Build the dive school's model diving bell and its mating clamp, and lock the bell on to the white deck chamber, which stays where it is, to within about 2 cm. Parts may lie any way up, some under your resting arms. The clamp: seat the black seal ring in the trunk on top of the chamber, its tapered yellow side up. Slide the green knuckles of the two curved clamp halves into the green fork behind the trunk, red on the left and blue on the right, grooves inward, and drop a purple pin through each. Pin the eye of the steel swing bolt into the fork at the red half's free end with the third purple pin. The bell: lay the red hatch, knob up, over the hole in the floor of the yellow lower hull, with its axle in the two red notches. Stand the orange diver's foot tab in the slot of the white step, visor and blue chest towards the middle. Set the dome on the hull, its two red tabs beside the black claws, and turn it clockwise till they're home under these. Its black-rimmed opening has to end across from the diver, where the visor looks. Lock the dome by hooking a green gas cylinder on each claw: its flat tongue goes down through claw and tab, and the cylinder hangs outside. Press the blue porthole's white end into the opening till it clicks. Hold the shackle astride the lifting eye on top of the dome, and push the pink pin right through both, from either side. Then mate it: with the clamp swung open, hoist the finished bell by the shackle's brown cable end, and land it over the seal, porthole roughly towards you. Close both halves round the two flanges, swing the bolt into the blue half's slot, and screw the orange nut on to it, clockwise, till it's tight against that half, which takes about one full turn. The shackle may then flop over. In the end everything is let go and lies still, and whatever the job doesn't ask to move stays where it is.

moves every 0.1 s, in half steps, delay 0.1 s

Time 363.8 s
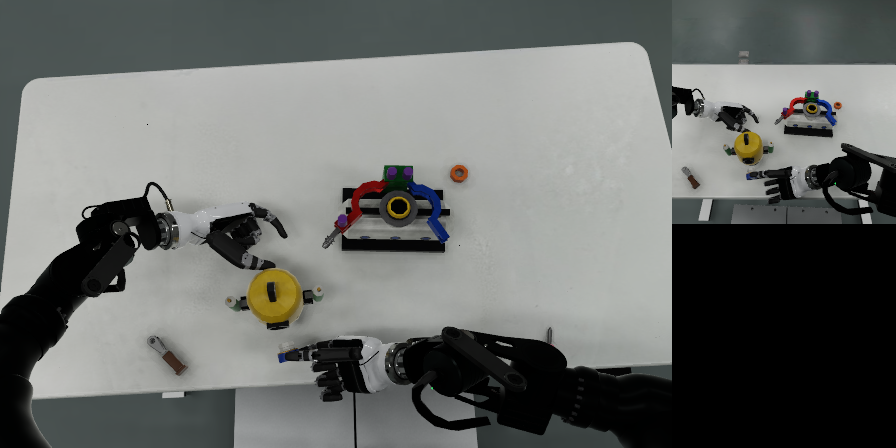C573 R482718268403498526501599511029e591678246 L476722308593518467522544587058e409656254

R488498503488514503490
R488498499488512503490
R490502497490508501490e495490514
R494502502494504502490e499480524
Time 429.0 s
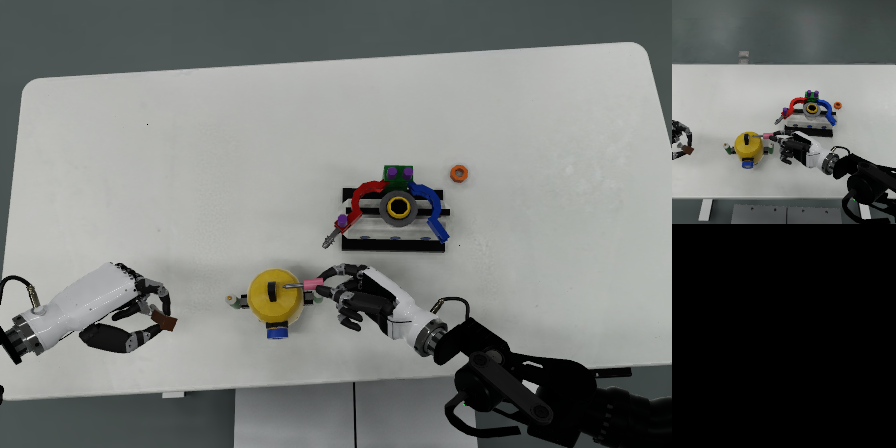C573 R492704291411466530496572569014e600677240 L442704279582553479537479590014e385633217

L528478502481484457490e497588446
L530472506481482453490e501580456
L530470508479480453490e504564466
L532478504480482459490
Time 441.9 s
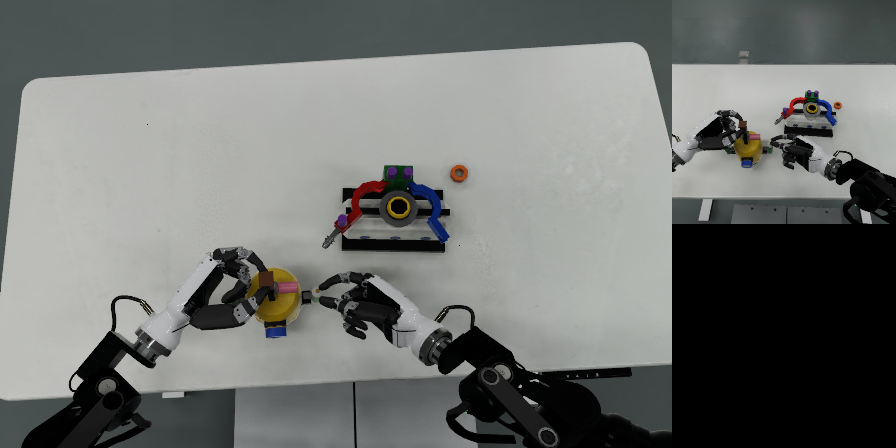C573 R496705288410468529497571570025e601683229 L477691289595469508492499600014e398675206

R532498502
R520498501
R520498501502498496500 L502496498
R524492501 L502492498e505506490
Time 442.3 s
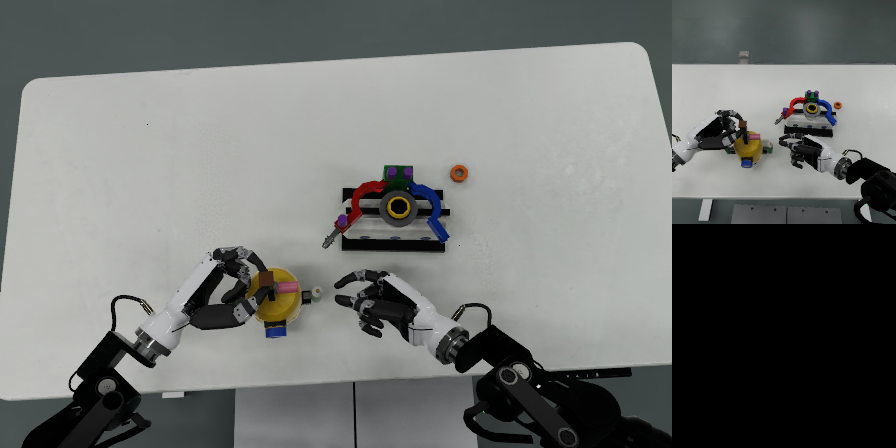C573 R500705288409469529499571571025e604680228 L477691289595469508492499600014e398675206

R530492506502500496500 L500488500e505504490
R528492504502500496500 L500486500
R528494502500498496500 L500486500
R530494504500498496500 L498486502
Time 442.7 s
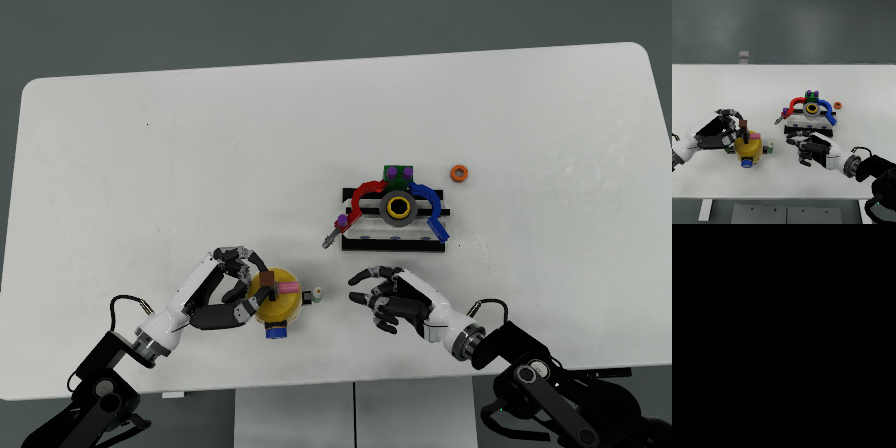C573 R506702289408471528500570572025e609676227 L477689289595470507492499600014e398675205

R532494504502498494500 L498488502
R530492504502498494500 L498488502
R520494503 L498490502
R520494503e511492491 L498486502
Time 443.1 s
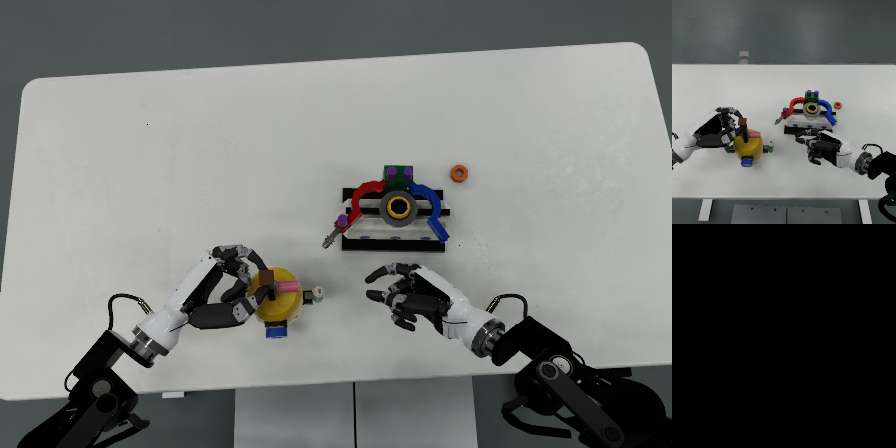C573 R511701290407474527501569573025e613673226 L477687289595470507492499600014e398675205

R524492503502500498500e513488489 L498482502
R528496502502500496500 L500478502
R528494502502498496500 L500480502
R530492504502498496500 L498480502
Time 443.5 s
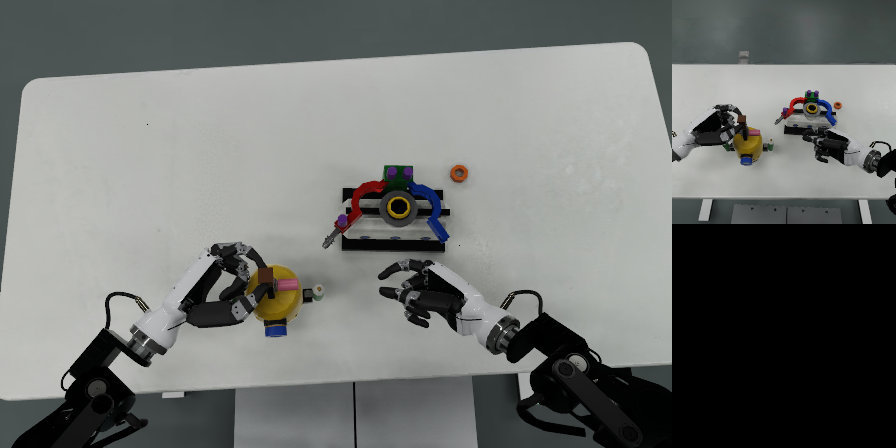C573 R516700291407475526502567574025e615670225 L477684289595470507492499600014e397673205

R530492504502500494500 L498478502
R530494504 L498478502
R530494502500498496500 L500480500
R522496501 L500486502
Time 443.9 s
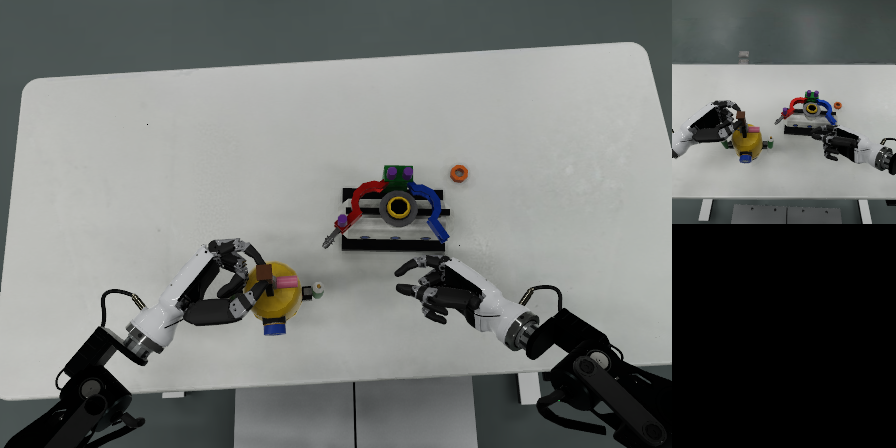C573 R521698291406477524503566575025e618665224 L477681289595470507492499600014e396672205

R522496503502500496500 L502484504
R524494503 L502478506
R528492504502500496500 L504472506
R530494504 L506472506
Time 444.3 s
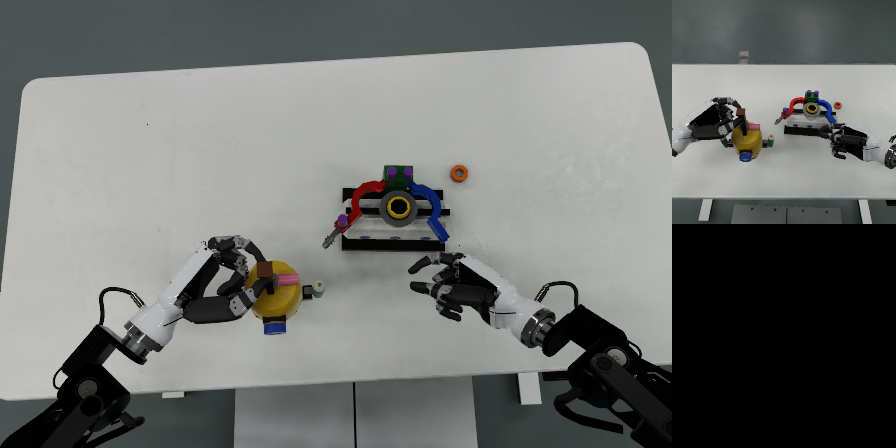C573 R526697292405479524505565576025e621661222 L478678290595470508492500600014e395671205

R530492504502498496500 L506472506
R532494504502498494500 L506472506
R532494506 L506474506
R530492504502500496500 L506472506
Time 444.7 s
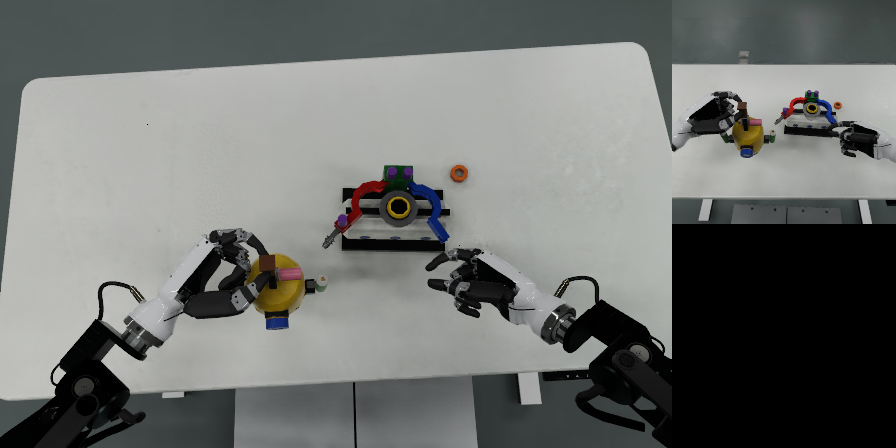C573 R531695292404481523505564577025e623657221 L479674290595470508492500600014e395671206

R522496503 L504480504
R522496503500500496500 L506480506
R526494504 L508476508
R530494504502500496500 L511470509
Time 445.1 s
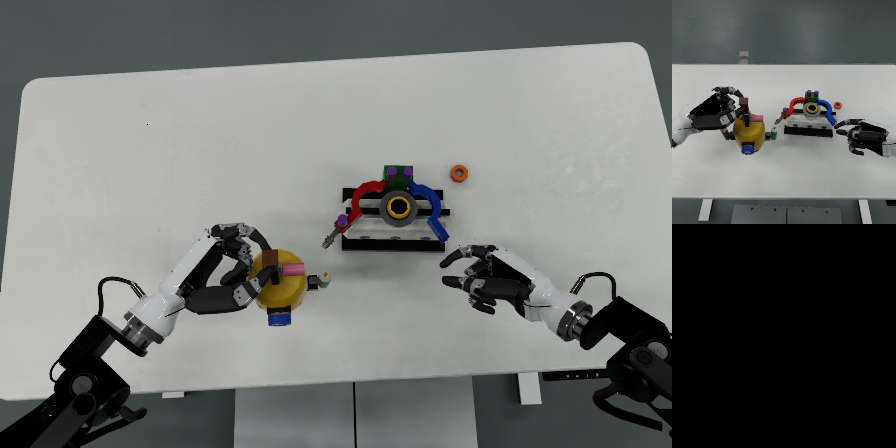C573 R536693293404483522507563577025e625653219 L480670291595470508492500600014e395671208

R530494504502500494500 L511470509
R530494504 L511470511
R532492504502498496500 L511470511
R532492504502498496500 L511470511
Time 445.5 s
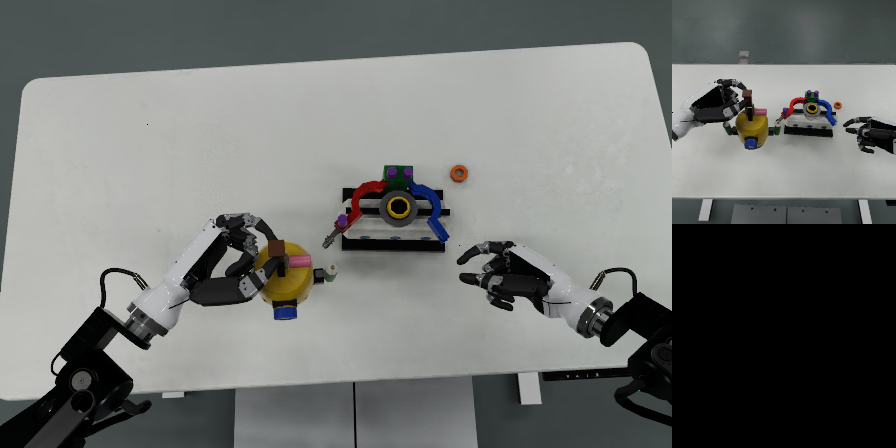C573 R542692294403485521507562578025e626649218 L483665293595470508492500600014e395671211

R532494506502500494500 L511468509
R522496503 L508476506
R520496503 L511482509
R524494503502500498500 L515484513
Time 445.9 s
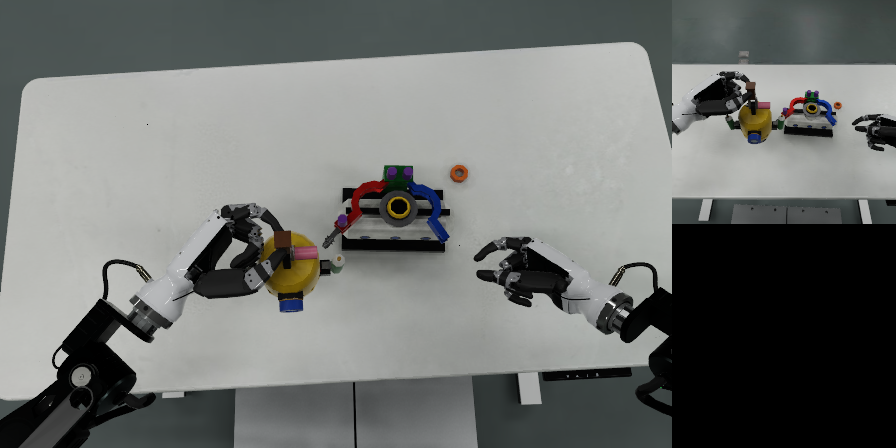C573 R546691294403487520509560579025e627645217 L485662295595470508492500600014e396672214

R530492506502500496500 L519482515
R532492504502498496500 L519482515
R532492504502498496500 L519484515
R532492506502500494500 L519484515
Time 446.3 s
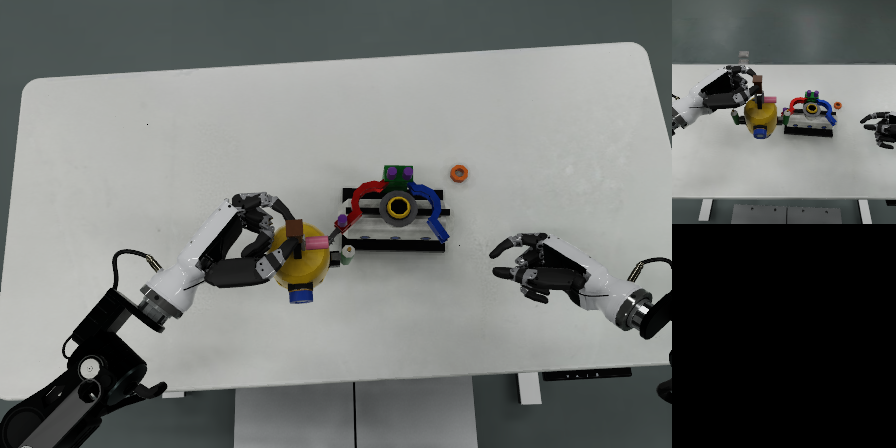C573 R552689295402489519509559580025e628641215 L489659297595470508492500600014e398674218

R530492506 L521482515
R530492504502500496500 L521482515
R520496503 L513486509
R522496503 L513492511
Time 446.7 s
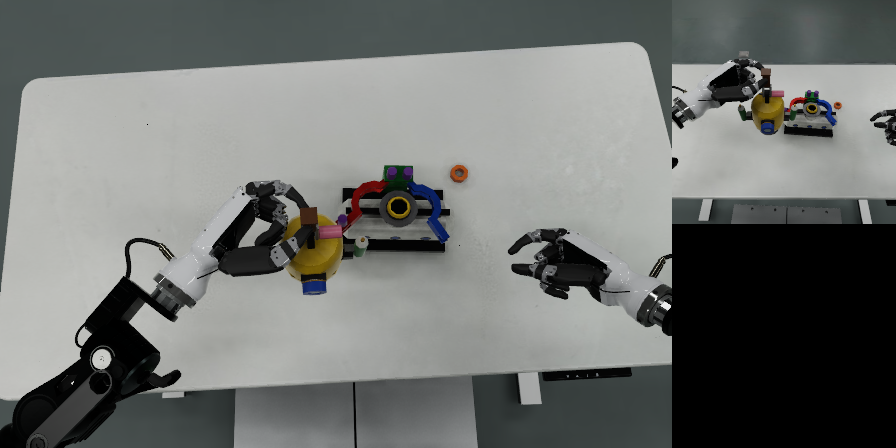C573 R557687296402492519511557581025e628637214 L492657300595470508492500600014e401676223

R526492504500500496500 L517496515
R530492506502500494500 L521494517
R530492504 L523494517
R530490504502498496500 L523494517
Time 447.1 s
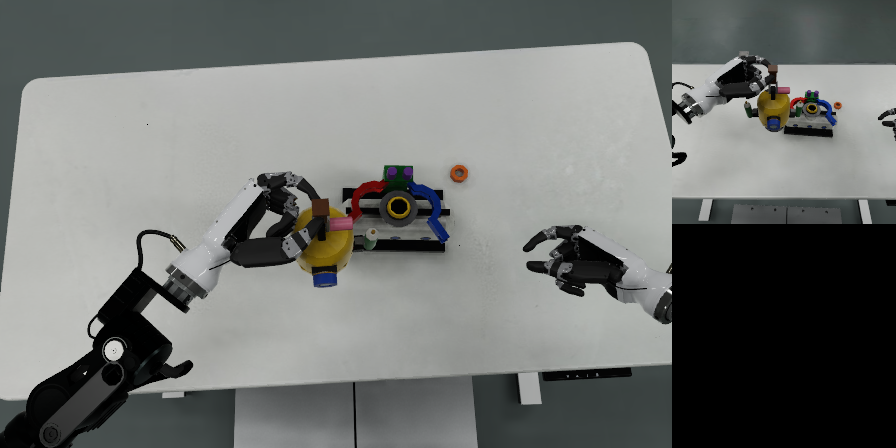C573 R562686297402494518512556582025e628635213 L496657303595470508492500600014e404677227

R530492504 L523494517
R530490506502500496500 L523492515
R530490506504500496500 L523494515
R520492505 L513494511
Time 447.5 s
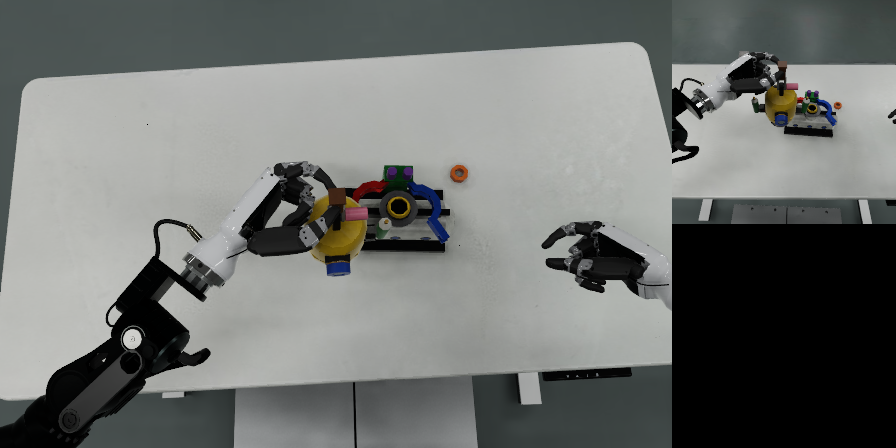C573 R567685297402496517512555583025e628632213 L500657305595470508492500600014e407678231

R520494503500500496500 L513494511
R524492503 L519496515
R530490506502500496500 L523496517
R530490506504498496500 L523494517
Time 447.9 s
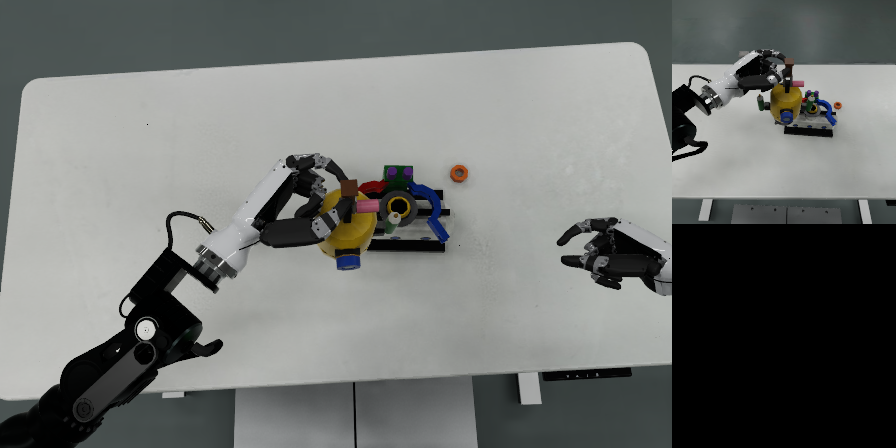C573 R572683298401498517513554583025e628631212 L503657308595470508492500600014e410679234

R530490506 L523494517
R530488506502500496500 L523494515
R530488506502500494500 L523494515
R530488506 L523494515
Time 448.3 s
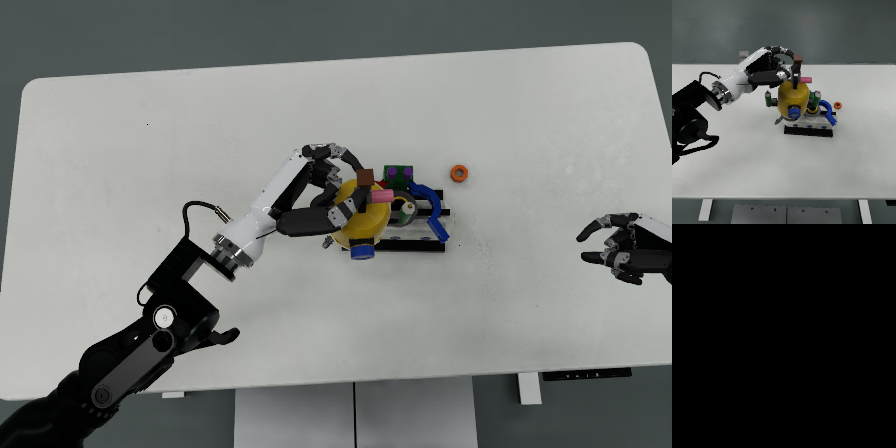C573 R578682299401502516514552584025e628629212 L508657311595470508492500600014e414680239

R520492505502500498500 L515494511
R518492505504500498500 L513492511
R522490503504498496500 L517492515
R530490504 L523492517
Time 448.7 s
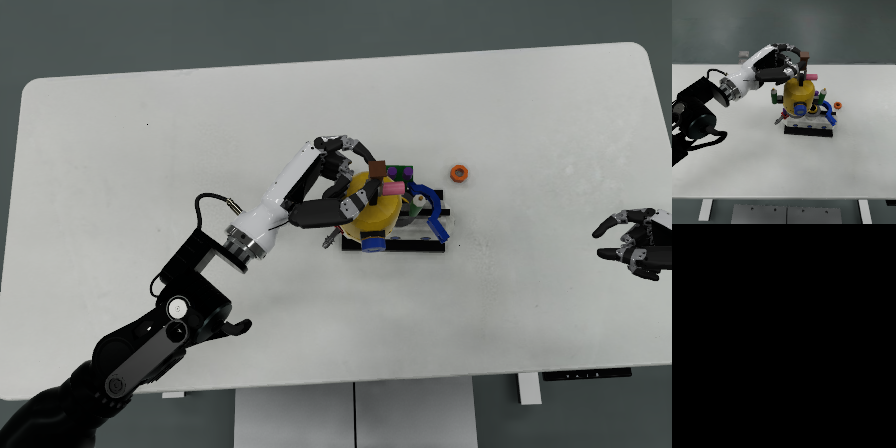C573 R583680299401503515515551585026e628628212 L512657314595470508492500600014e418680242

R530488506502500496500 L523492515
R530490506 L523492515
R528488506504498496500 L523492515
R528488506 L523492515
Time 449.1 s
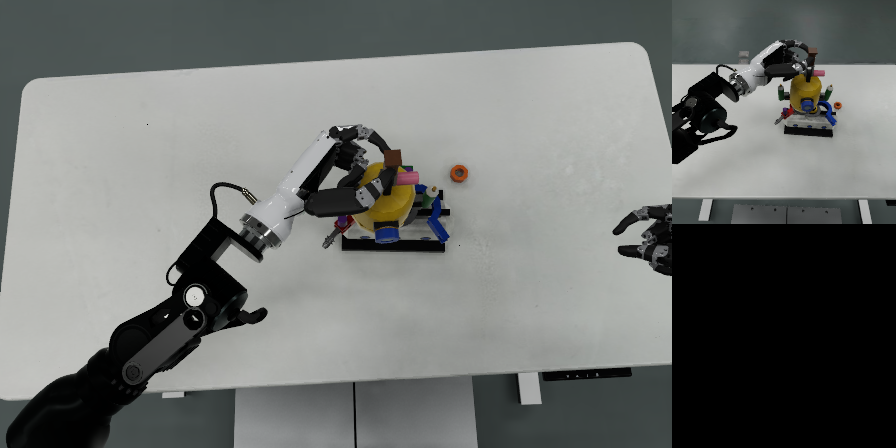C573 R589679300401506515516549586026e628628212 L516656317595470508492500600014e422680245

R526488508502500496500 L521490515
R518492505 L515492511
R518492503502498498500 L511496509
R524492503 L510500509
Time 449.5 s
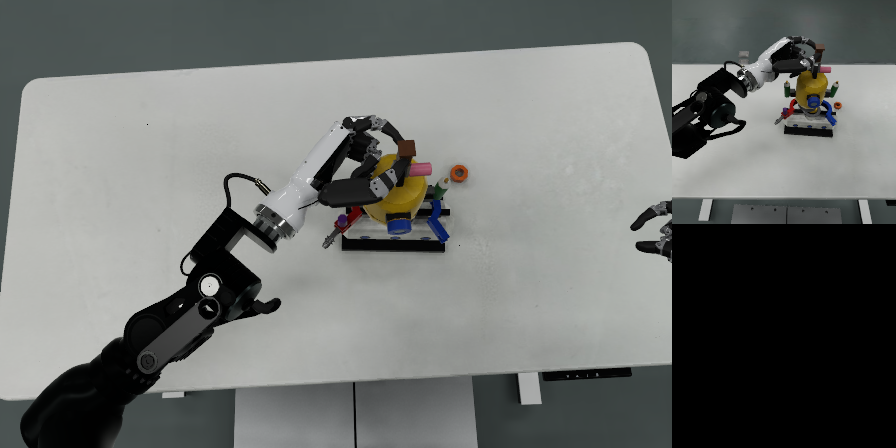C573 R593677301401508514517548586026e628628212 L519656319595470508492500600014e425680247

R524490507504500498500 L510498507
R522490507 L510498505
R520490503502498498500 L508498504
R518490503 L508498504
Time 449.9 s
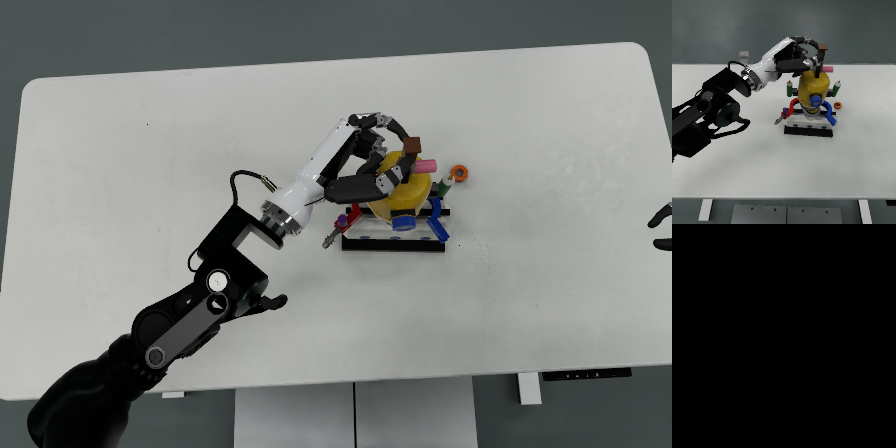C573 R598676301401510514517546587026e628629213 L521657320595470508492500600014e426680248

R516490505502500498500 L508496504e499490510
R514492505 L508496504e497488512
R512494505502500498500 L504496506
R512494503 L502498506
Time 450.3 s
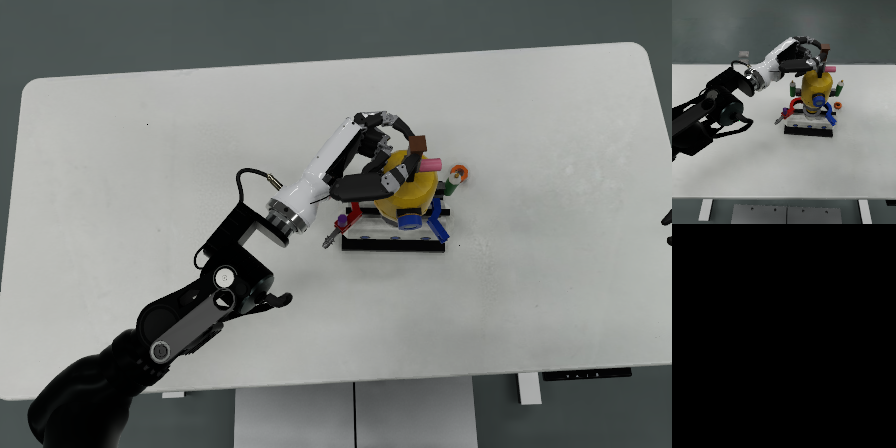C573 R601675302402511514518545587026e628629214 L522657321595470507492500600014e427679250

R510494503 L502498504
R508494502502498500500 L504496502
R506494502e500492508 L504496502
R506494504e498488506 L504496502
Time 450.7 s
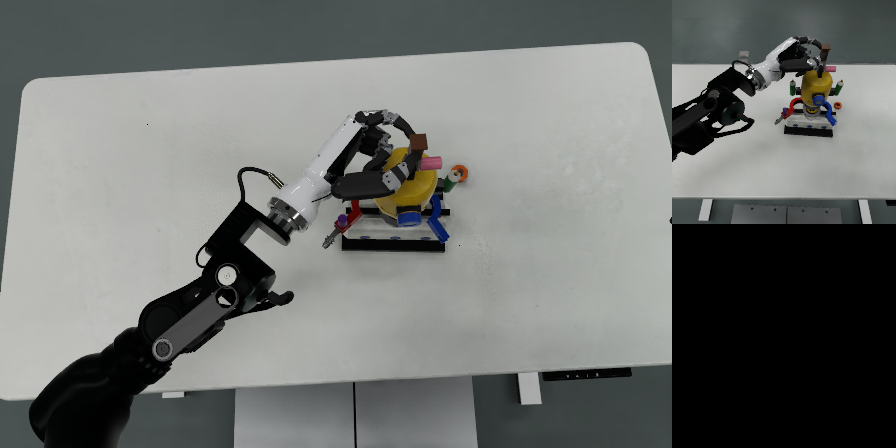C573 R603675301402512513517546587026e628630214 L522657322595470508492500600014e427678250

R505482510506500498500 L504496502
R502488506 L502498500
L500500500
L500504500e494492506
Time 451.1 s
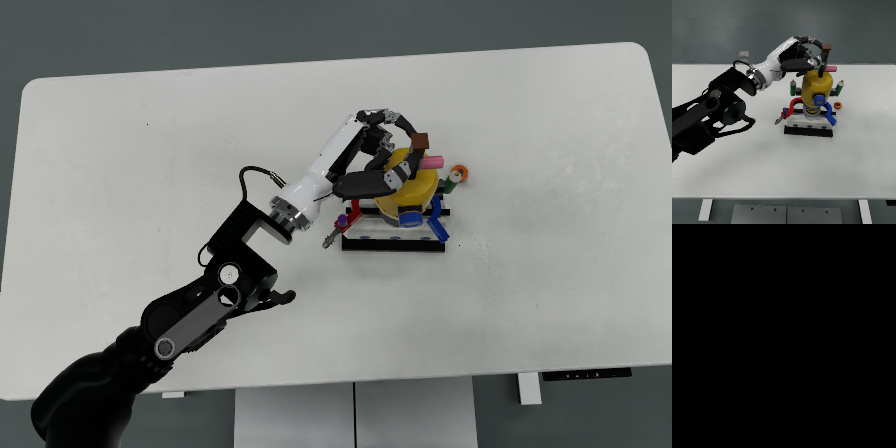C573 R604674302402512513517544588026e628628215 L523658322595470508492499600014e427678250

L500506500e494492506
L498504504
L498502504
L500504502
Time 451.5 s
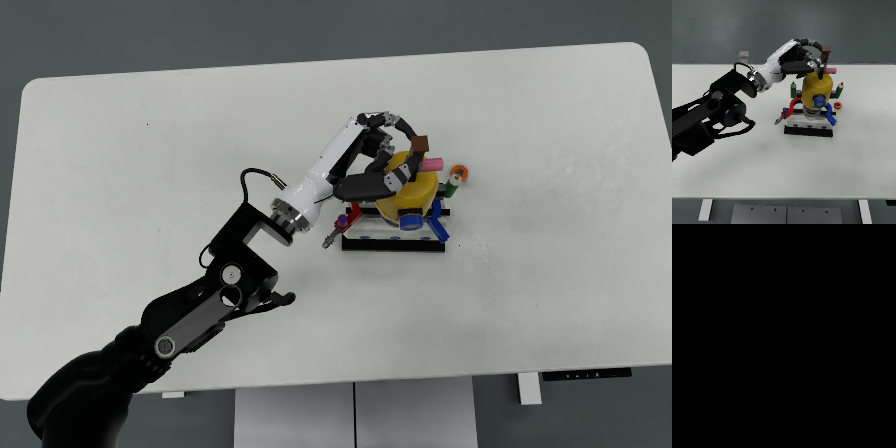C573 R604674302402512513517544588026e628628215 L523659322595470508492499600014e426678251

L500504500
L500506500
L500506500
L502504500
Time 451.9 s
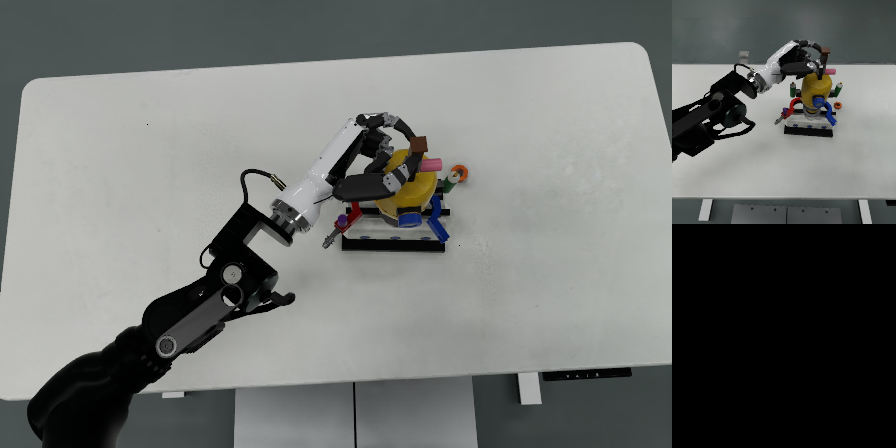C573 R604674302402512513517544588026e628628215 L523661322595470508492499600014e427678250

hold
hold
hold
hold
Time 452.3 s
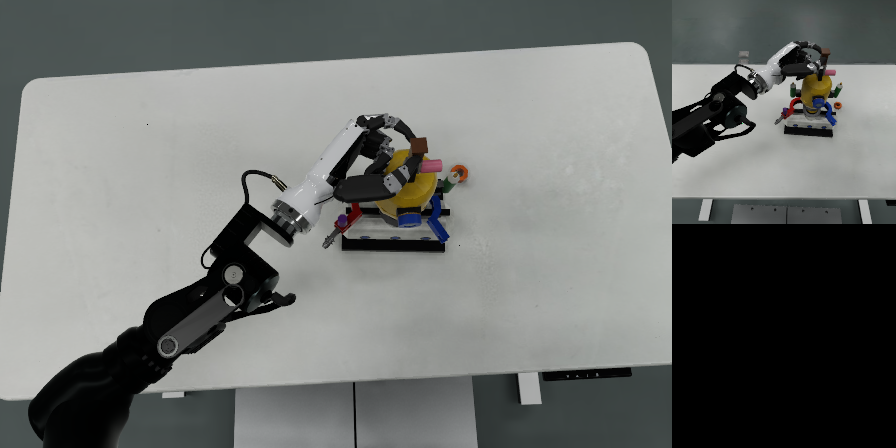C573 R604674302402512513517544588026e628628215 L523661322595470508492499600014e427678250

hold
hold
hold
hold
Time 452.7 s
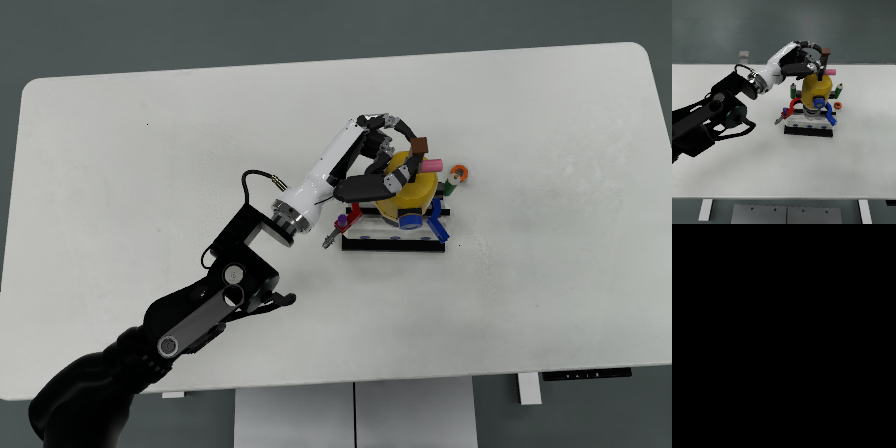C573 R604674302402512513517544588026e628628215 L523661322595469508492499600014e427678250

L502508496
L504516494
L502516498
L500512500
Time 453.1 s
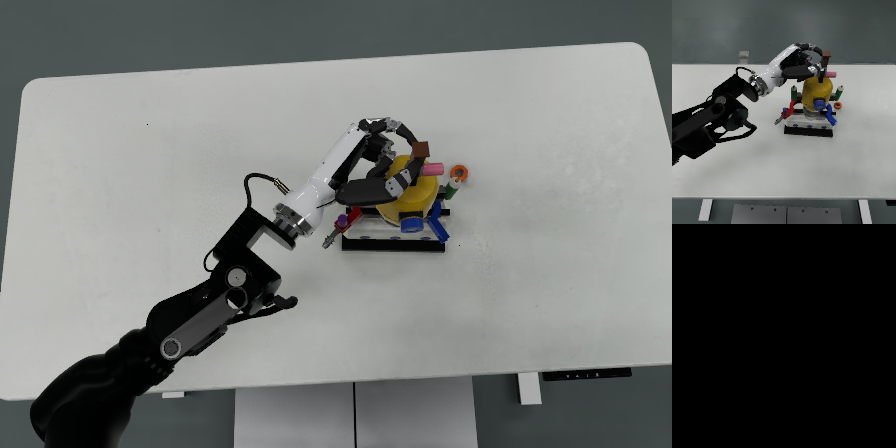C573 R604674302402512513517544588026e628628215 L524663321595470508492499600014e427679250

L500512500
L500514500
L500514500
L500516500
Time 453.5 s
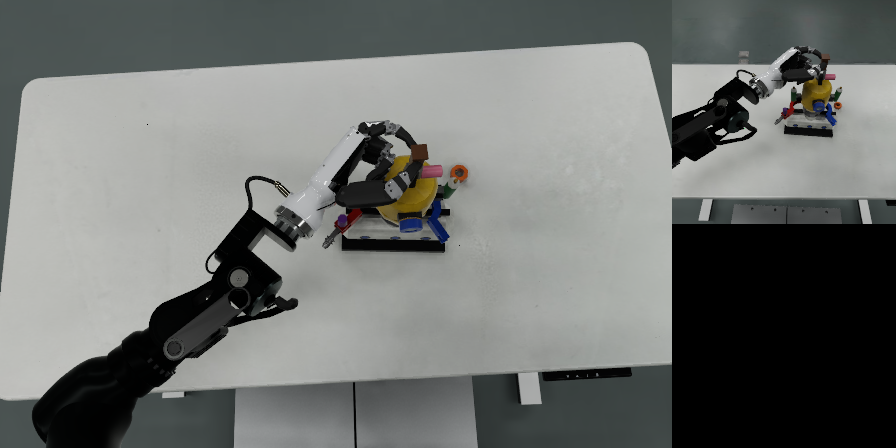C573 R604674302402512513517544588026e628628215 L524665322595469508492499600014e427679249

L500514500e494496502
L500508500e494494504
hold
hold
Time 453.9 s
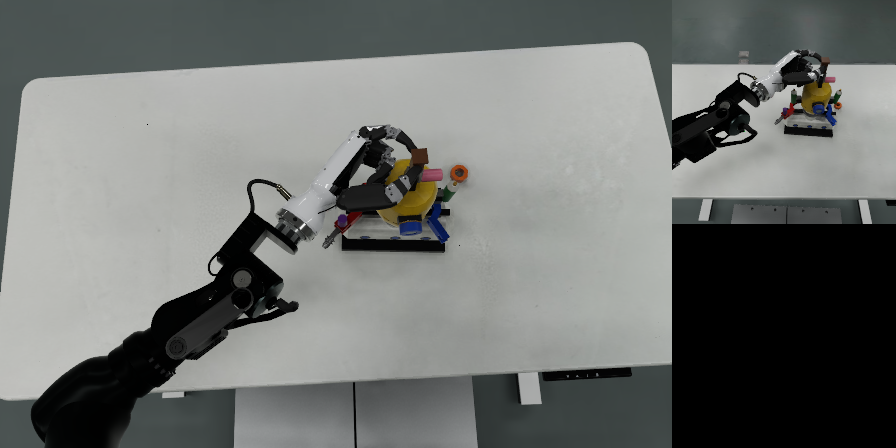C573 R604674302402512513517544588026e628628215 L524666321595469507492499600014e427679249

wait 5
L500502498500500500523
L500502498500500500523
L500500498500500500515
hold
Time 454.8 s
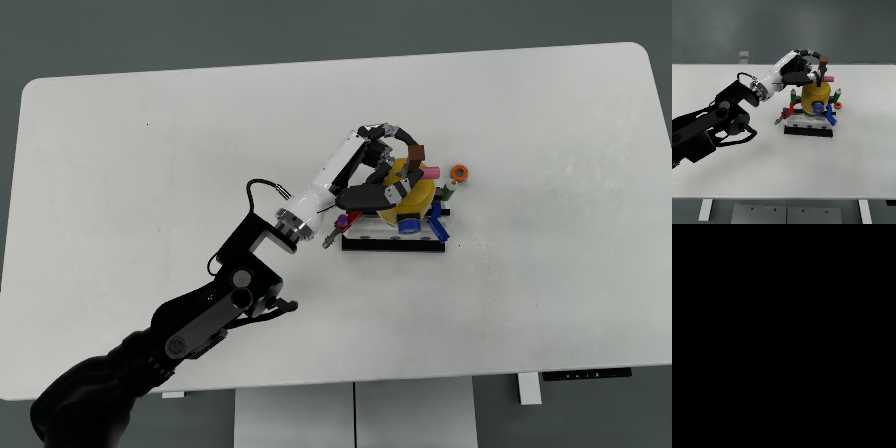C573 R604674302402512513517544588026e628628215 L524666321595469508492499600027e427679249

hold
hold
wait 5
R490506501502500500472 L494502500500500500533
R480514505504500500472 L488504499500500500533
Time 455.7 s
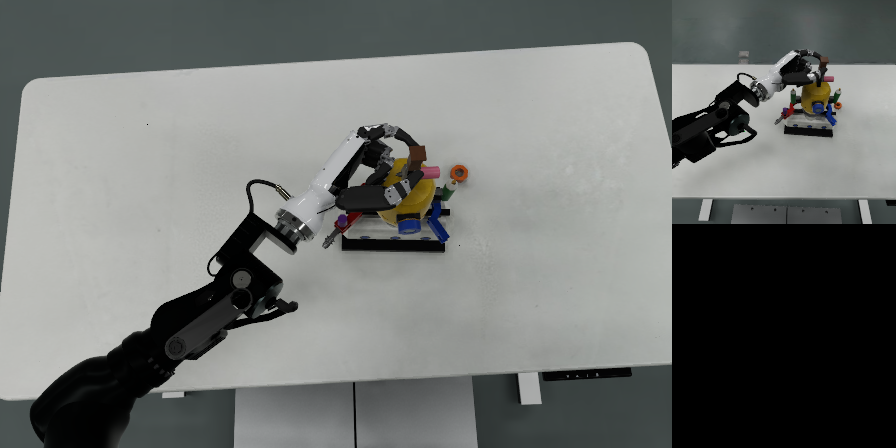C573 R603674303402512513517543589010e628629215 L523667321595470508491499600042e426679249

R476520503502498500493 L484504499500500500519
R476520503502498502500 L484504499500500500505
R476520503504500502500 L484502499
R476520503504500502500 L484502501
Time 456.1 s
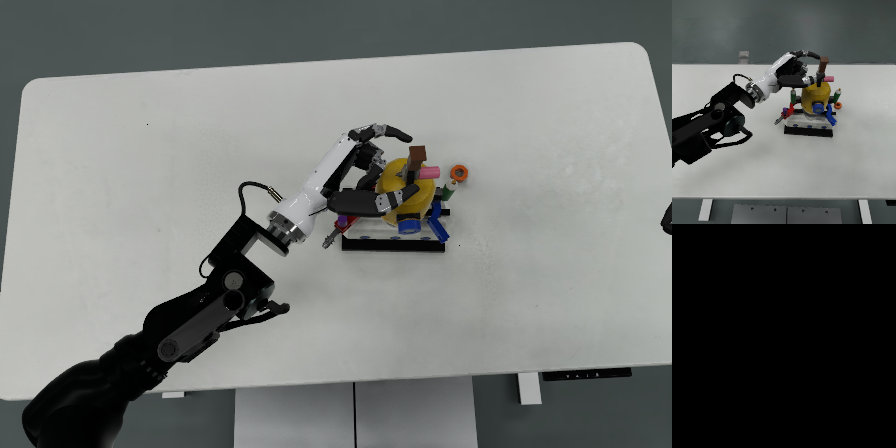C573 R599677304402512513517540590000e628629215 L521668321595470508491499600057e424679248

R476520501502498500500 L484502501
R476520503504498500500 L484504499
R484514501 L490502499
R484516499 L486502499
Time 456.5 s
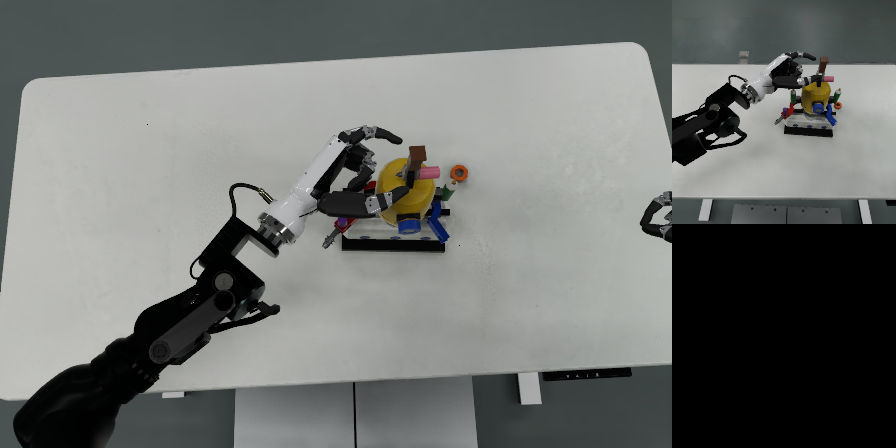C573 R595680305401511513516537591000e628631215 L518669321595470508491499600057e422679247

R480518503502500502500 L478504501500502500500
R476522503504498502500 L474508500
R476522503 L474508502498502500500
R476520503504500502500 L474508500
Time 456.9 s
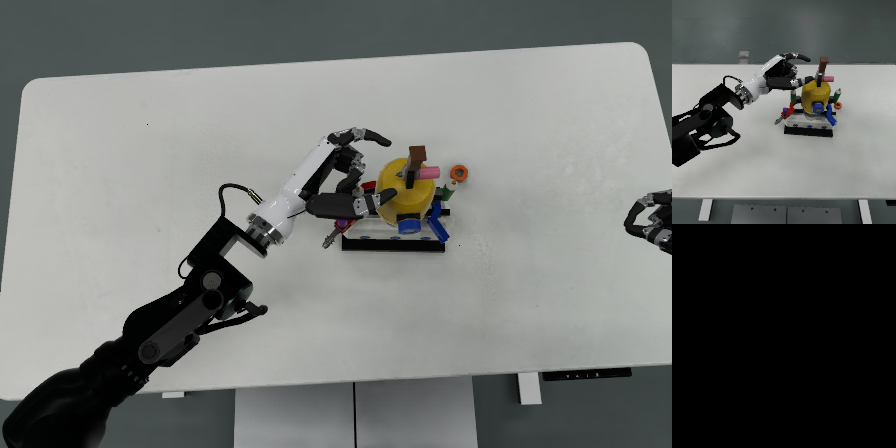C573 R590683306401510512515535592000e628633216 L514670320595470506493500600057e419679245

R476520503 L472508502
R474522502502498502500 L474508500500500502500
R474520504504498500500 L474508500
R482512503 L484504501
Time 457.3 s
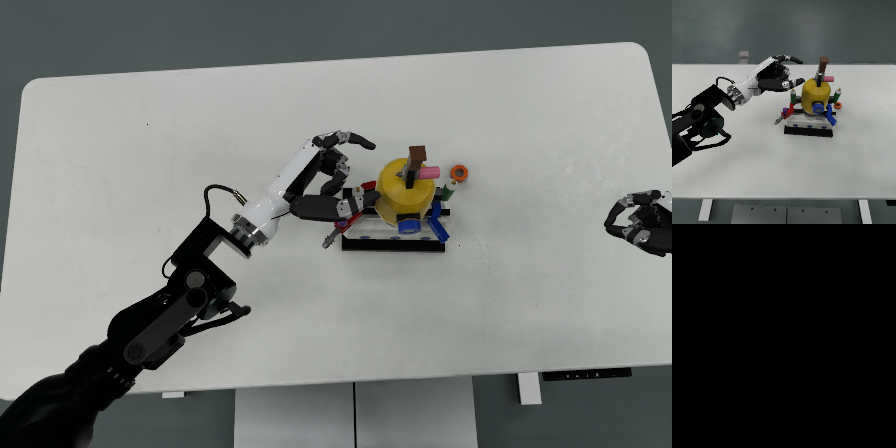C573 R585687307401509512515532594000e628636217 L509672320596471506494500600057e416678243

R482514501502498502500 L482506501498502500500
R480518503 L476508501498504502500
R476520503504500502500 L470512504
R476520503 L470510502500502502500
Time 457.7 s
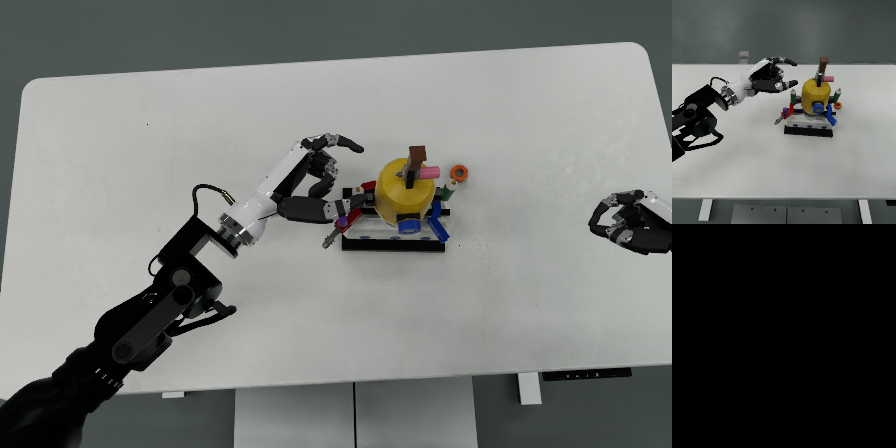C573 R582689308401508512514530594000e628638217 L505674320596472505495500600057e413677242

R474520500504498502500 L472512500498504502500
R474520502 L470512502
R474520504504500502500 L470512502498502502500
R476520505 L472512502
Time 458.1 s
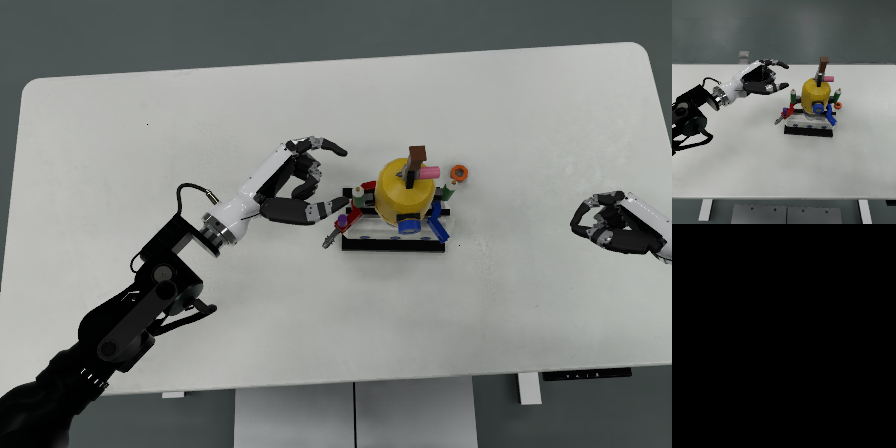C573 R577693309401507512513526596000e627642219 L499677320597474502498502600057e410675240

R482514501502498502500 L480506503
R484514501 L482510501500502502500
R480516505504500502500 L482514501498504502500
R476518505 L478520503498504504500
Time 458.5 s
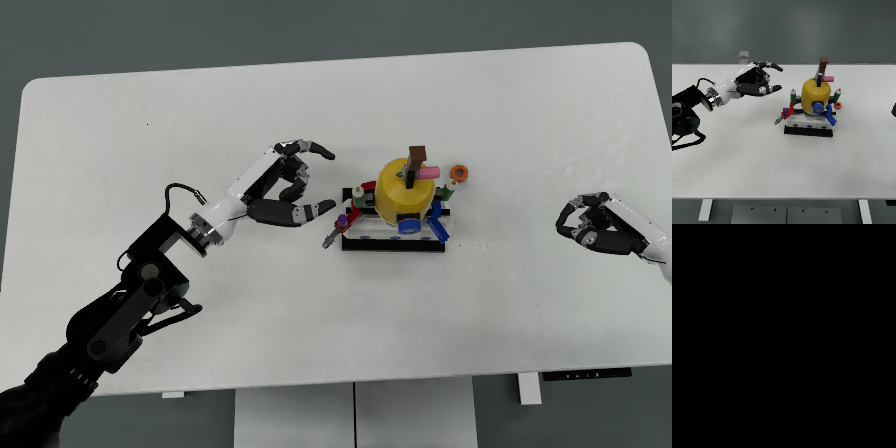C573 R573696310401507511513524596000e627646220 L495679320597475501500502600057e408674239

R474520502504498502500e495514512 L478520501498506504500
R476520503 L478518501498506504500
R475512511506500500500 L478516501
R473514508506500500500 L480516501500504502500
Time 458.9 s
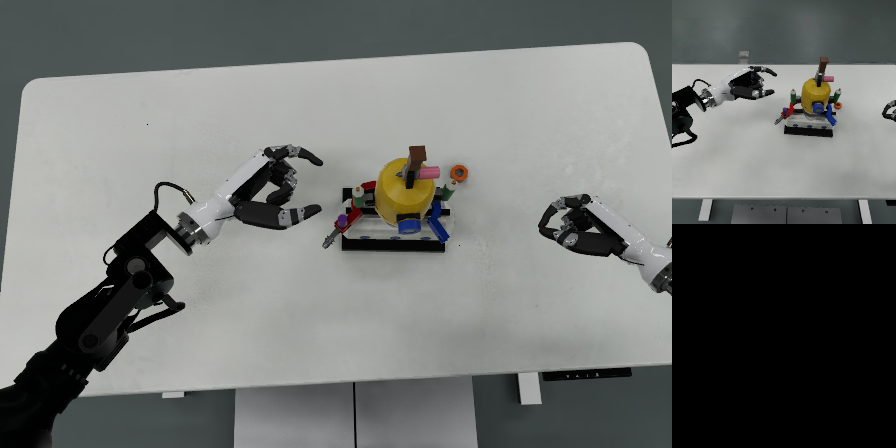C573 R569699311401506511512521597000e626649222 L491683320597478498503504600057e407673239

R472518504504498502500 L480522499498506504500
R482512501 L486514501
R484512503502500502500 L488510501500504502500
R482514505504500500500 L486516499500506504500
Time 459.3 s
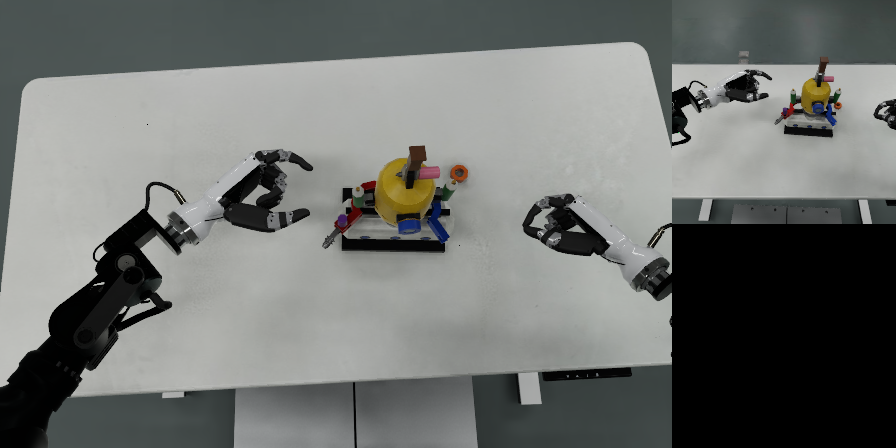C573 R564702311401505510511519598000e624653223 L488687319598479495507505600057e406672239

R476518505504498502500 L482522501498504504500
R476518505 L482520501498504504500
R476518507504500502500 L484522499498506504500
R476516507506500500500 L484520501498506504500
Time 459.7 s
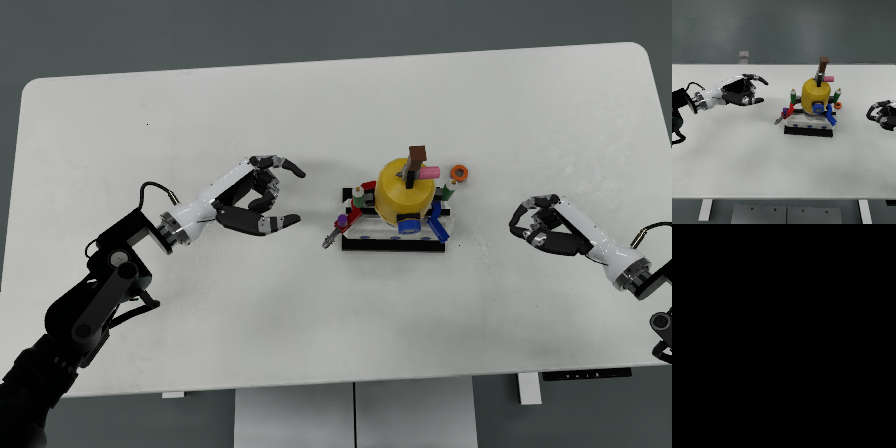C573 R560705312401504510510516598000e623656225 L485692319598482492510507599057e406672240

R476516505 L484520501498506504500
R476518505504498502500 L486520501500506504500
R484512503 L492512502
R486508503 L500512500498504502500
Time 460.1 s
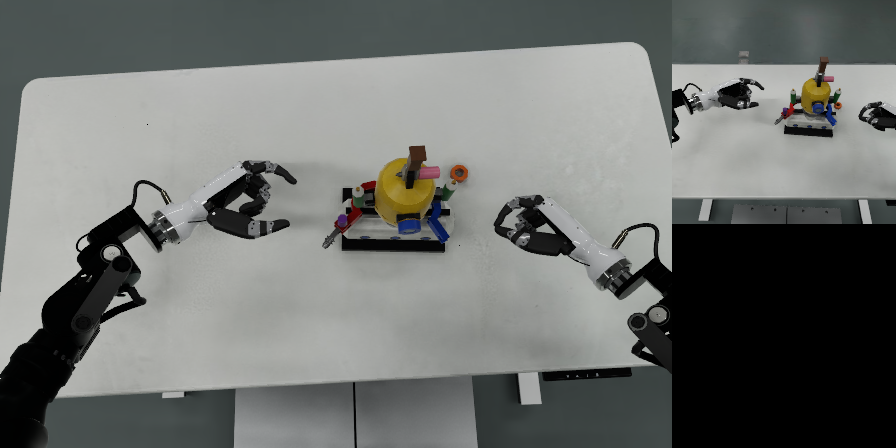C573 R556708313400503509509513599000e620660226 L482696319598485489513509599057e407671241

R484508503 L506520498498508504500
R482510503502500500500 L506524498498508504500
R480510503 L508522500498506504500
R480512505502500502500 L508524500498508504500
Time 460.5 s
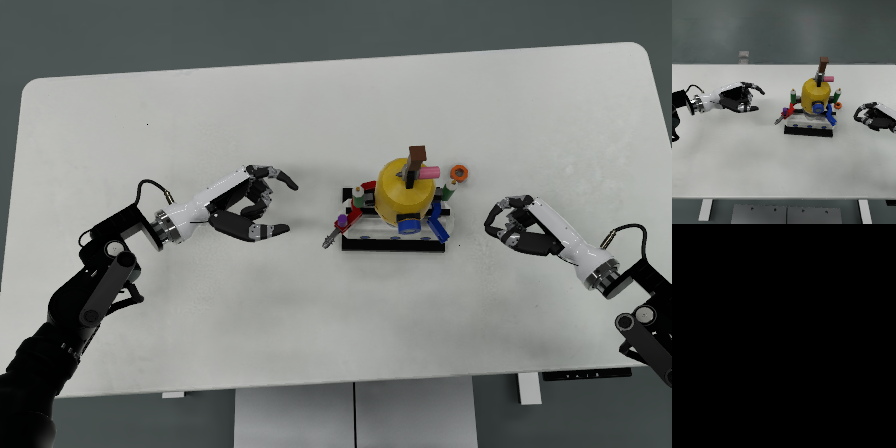C573 R552710314400503509509511599000e619663228 L482702318598488484517512598057e409672243

R482512505 L508524498498508504500
R480510505502500500500 L506524500498506504500
R488506503 L504514500
R486504501 L514508499500504500500
